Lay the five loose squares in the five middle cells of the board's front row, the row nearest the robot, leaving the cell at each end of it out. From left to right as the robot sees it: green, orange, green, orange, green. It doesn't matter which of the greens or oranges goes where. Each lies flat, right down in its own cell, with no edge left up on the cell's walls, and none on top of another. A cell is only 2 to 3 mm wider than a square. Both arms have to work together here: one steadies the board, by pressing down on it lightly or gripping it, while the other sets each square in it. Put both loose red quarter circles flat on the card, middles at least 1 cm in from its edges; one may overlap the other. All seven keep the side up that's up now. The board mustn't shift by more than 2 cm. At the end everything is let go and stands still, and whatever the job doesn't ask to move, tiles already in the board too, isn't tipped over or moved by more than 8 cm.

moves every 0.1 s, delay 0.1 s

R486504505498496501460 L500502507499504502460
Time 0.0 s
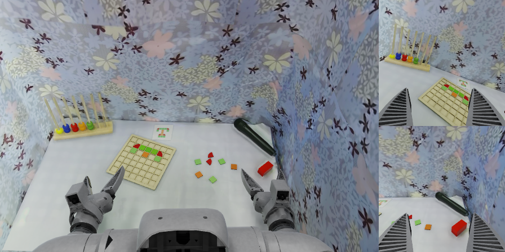C549 R564706378500535594600501500119e544667216 L431707374498535594595470513119e448667212

R473508511496492502460 L499505515499509503460
R465508515496490502460 L501503520499511503460e456532521
R464507516498489502460 L502503521499511504460e451528523
R463506516498489503466 L503505521499512505460
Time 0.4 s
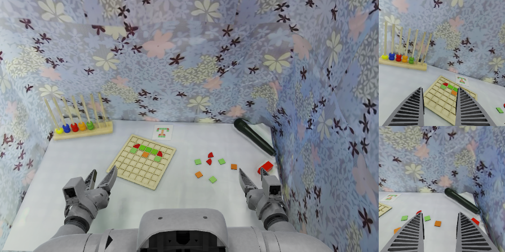C549 R553710382488540591599503511044e549675221 L430709380507538592597475502042e438676218

R464508515498490503490 L503505521499512504460
R463507515499490503500 L502505520499511504473
R463508515500489502500 L501505520499511504493
R464508515500489502500 L501505519498511504500
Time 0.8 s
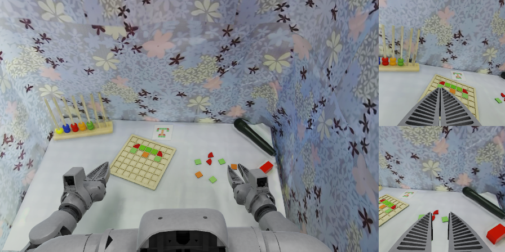C549 R539714387475542587597507525032e554685230 L430712388520540589597481487000e423683229

R464509514500489502500 L500506519498511504500
R464508514500489502500 L501506519499512504500
R464508514500490502500 L500506519499511504500
R464508514501490501500 L499506519498511505500
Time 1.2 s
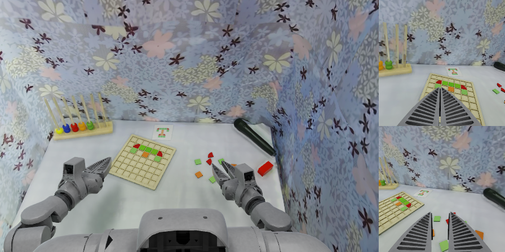C549 R525717392461541583592510538032e559693239 L430715395531544584595485473000e408686240

R464508514501489501500e516516528 L499507519498511505500e464493532
R465507514501489501500 L499507519499511505500
R465505515501490500500 L501507518499511504500
R464505515500490499500 L500506519499511504500
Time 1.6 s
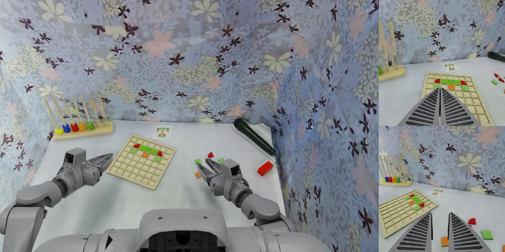C549 R511721396450540576585511551032e563699250 L430719401541548577590489459000e395683252

R466506514500490498500 L499506519499511505500
R467507514500490497500 L498506519499511505500
R467508514499490497500 L498507519499511505500
R468507515499490496500 L498507520499510505500
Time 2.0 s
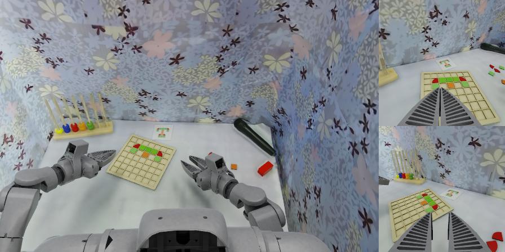C549 R498724400441542569579510561032e565703262 L431722407549552570584492447000e387678264

R468506516499490494500 L498506520500510505500
R469506516498490493500 L498505520500511505500
R470504516498491493500 L497505520500511505500
R470504516497491492500 L496505522500511506500
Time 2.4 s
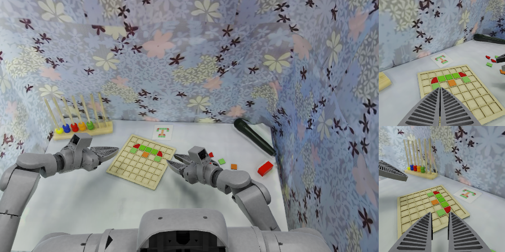C549 R482728404435550557569507572032e565706283 L432727414557557559574495433000e380672279

R469504516496491490500 L497506523499512506500
R476501516497493491500 L496502521500509505500
R475498516496493490500 L494501525501510505500
R472501514494493489500 L499507523500513505500
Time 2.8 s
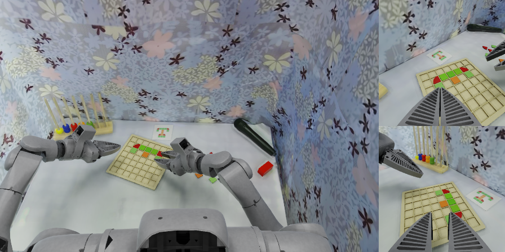C549 R471731407435560547561504579032e562705302 L432732419561562549564497424000e378667293

R480496514497495492500 L495499523501509504500
R483495511497496492500 L496496523501508503500
R484500508495496490500e522459572 L499503519500509504500e506485537
R489501513495496488500e513454573 L500500520501508503500e507483536
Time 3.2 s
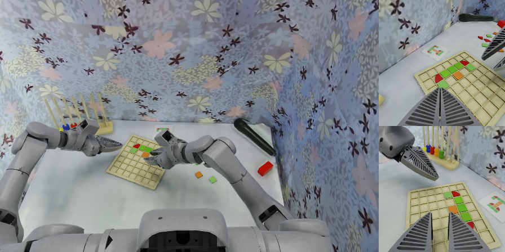C549 R460732407438569537554504584032e559698321 L432737424564567538552498415000e379663308

R496498517497497489500e506459559 L497494517502505502500
R499493521499499491500e499463547 L499496514501505502500
R496491518500499493500 L501502511500506502500
R493494511499499495500 L502500511500505501500
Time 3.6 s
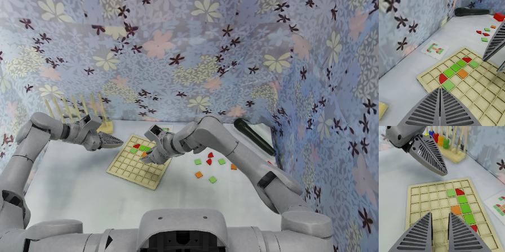C549 R457734410446578531551502586032e560686340 L431738429564570532545499411000e382659318

R492496504499498496500 L502499510501504501500e505486519
R495498503499498497500 L502500508500504501500e504484517
R495498502499498497500 L495495511501503502500
R494499500498498497500e497481516 L499496509501503501500
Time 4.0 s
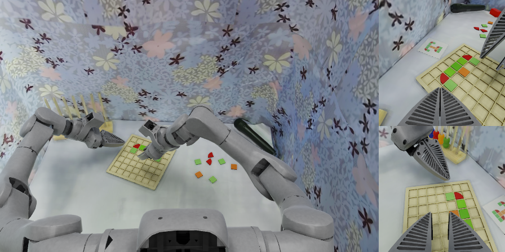C549 R454733412449582528549501587032e556679347 L432739432565571527539499408000e385655327

R495498502498499496500e497480516 L502501506501503501500
R498494509 L502501504
R497495506 L501500502e501490507
R498499501e503496503 Le500491505
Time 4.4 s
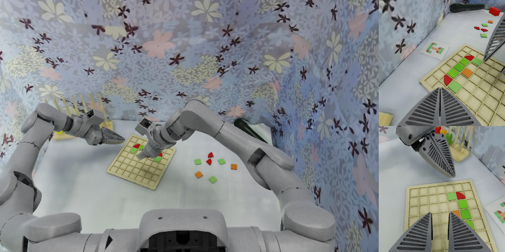C549 R453733412452584526548501588032e555674351 L433741433565572525536499407000e386654330

Re504497502 L495494505
R501498503 L498496503
R500498502 L499498501
R500499502
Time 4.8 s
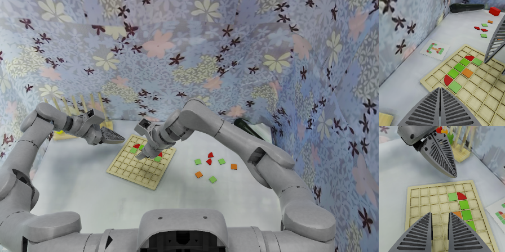C549 R453733412452584526548501588032e555673351 L432739434565571526537501407000e386652330

hold
hold
hold
hold
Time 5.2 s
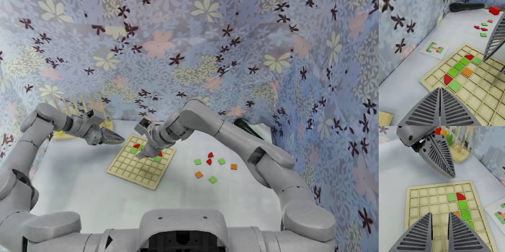C549 R453733412452584526548500588032e555673351 L432739434565572526537500407000e386652330

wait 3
Re511491506
Re519480512
R503495508e522472515
R503495506e522469515
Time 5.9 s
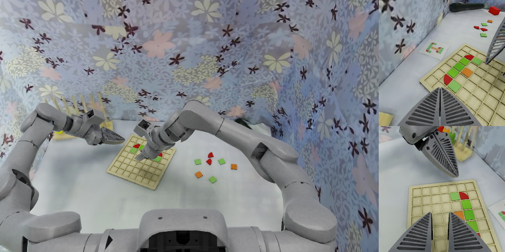C549 R452733411452584525547501588032e559668355 L432739434565572526537500407000e386652330

R503498505e521465515
R504499504e521461516
R505499505e520457515
R507500505e517454514
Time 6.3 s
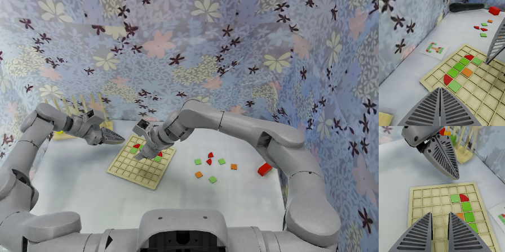C549 R451733411451584525546500589032e564657359 L432739434565572526537500407000e386652330

R507500505e515452513
R507500505e511451512
R507500506e507450510
R507501505e504449509
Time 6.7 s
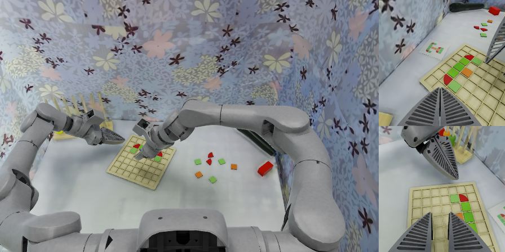C549 R451732411451584525547501588032e567645363 L432739434565572526537500407000e386652330

R507501506e500448507
R508500507e496448505
R508500508e493448504
R509500509e489449502
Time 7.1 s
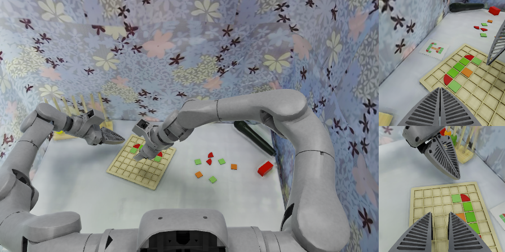C549 R451733410451584524547502588032e565629365 L432739434565572526537500407000e386652330

R509499509e486450500
R509499510e482451498
R508499509e478453496
R508499510e475455494
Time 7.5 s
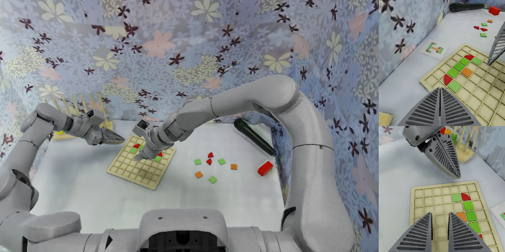C549 R451733410451584524547502588032e560616365 L432739434565572526537500407000e386652330

R508498510e472457493
R507498510e470459491
R507497511e467462489
R507498510e464464487
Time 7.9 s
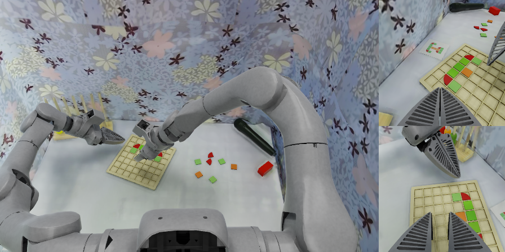C549 R451733409452584524547502588032e551604363 L432739434565572526537500407000e386652330

R506497510e462468485
R505496510e460471483
R505496510e459475482
R504496510e465481483
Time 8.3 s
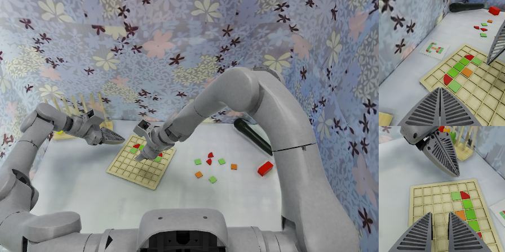C549 R452734410452584524548502588032e541596359 L432739434565572526537500407000e386652330

R503496509
R503496508
R503498507
R502499504
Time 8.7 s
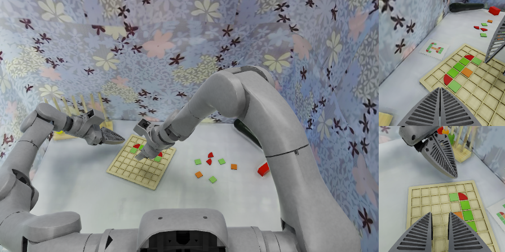C549 R453733411452584525548501588032e536593356 L432739434565572526537500407000e386652330

R501499502
R501499502
hold
hold
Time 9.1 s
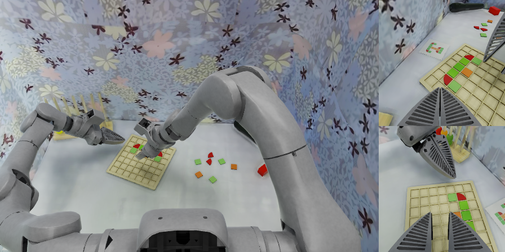C549 R453733412452584526548500588032e535592356 L432739434565572526537500407000e386652330

R500499500500499500500e501500500
R499498499500497501500e504501502
R498497498500494501500e508502503
R497496497500491501500e513504505
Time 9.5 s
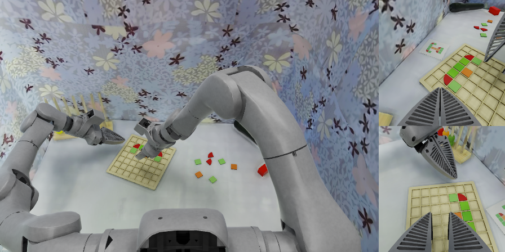C549 R452732411450583524544501590032e536593356 L432739434565572526537500407000e386652330

R498496495499489501500e517506507
R502497493499487501500e520508508
R507498493499485500500e523509508
R513500494499485499500e525511508
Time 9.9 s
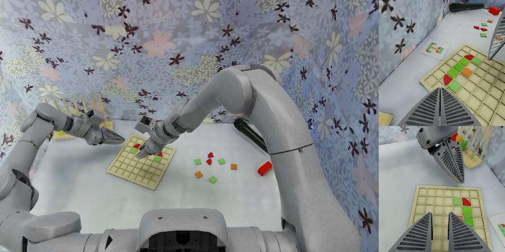C549 R453730410446583514526500597032e543595359 L432739434565572526537500407000e386652330

R520502496499485498500e527512508
R529505498500485497500e529513507
R537508500500486496500e530514506
R545511502500487495500e530515505
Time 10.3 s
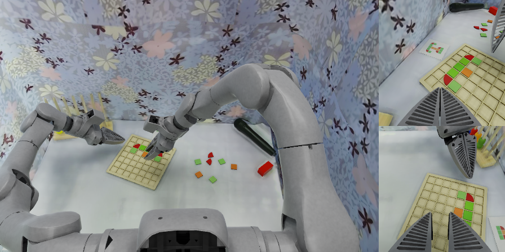C549 R464731409448586503503499600032e554599362 L432739434565572526537500407000e386652330

R551513504500488493500e529515503
R556515506500489492500e528515502
R559516507501491491500e527515501
R560517507501492491500e525514500
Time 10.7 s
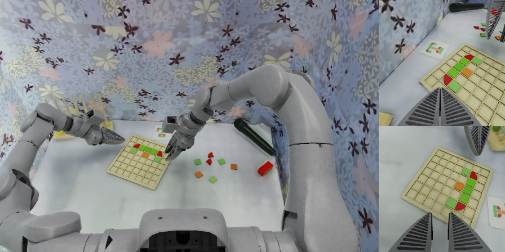C549 R486736412459591496485498599032e564604363 L432739434565572526537500407000e386652330

R557516506500494491500e522514499
R553515506499495492500e518513499
R545513504499497493500e515511499
R535510503500498495500e512508499
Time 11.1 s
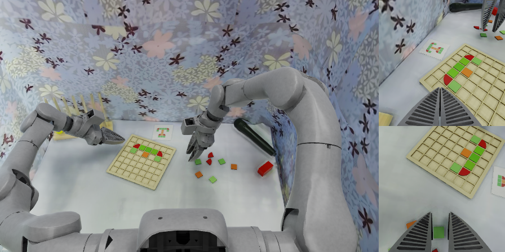C549 R507741414470595493477500597032e571608363 L432739434565572526537500407000e386652330

R522507501500499496500e508505499
R509504500e503504500
R502503500
R502503500
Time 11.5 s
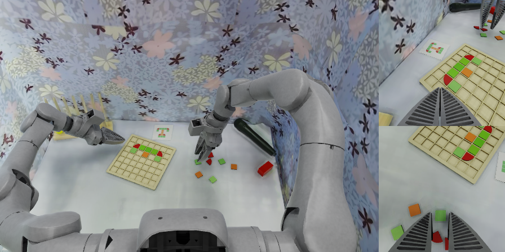C549 R512742415473596493476500597032e573609362 L432739434565572526537500407000e386652330

R502502500
R501502499
R501502499
hold
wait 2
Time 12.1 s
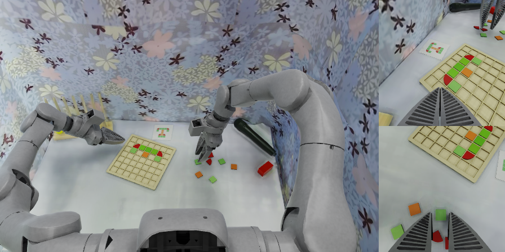C549 R513742415473596493476500597032e574610363 L432739434565572526537500407000e386652330

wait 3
R499506501
R498511501
R498513501
R498512501
R498510501
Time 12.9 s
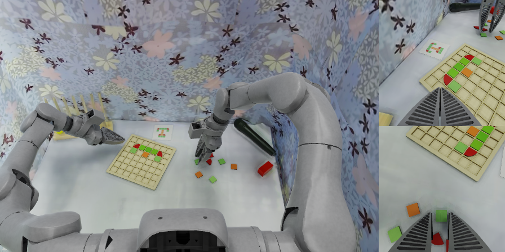C549 R513747415474596493476501597032e573613363 L432739434565572526537500407000e386652330

R498507501
R498505501e504508500
R497503501e504507500
R502503501
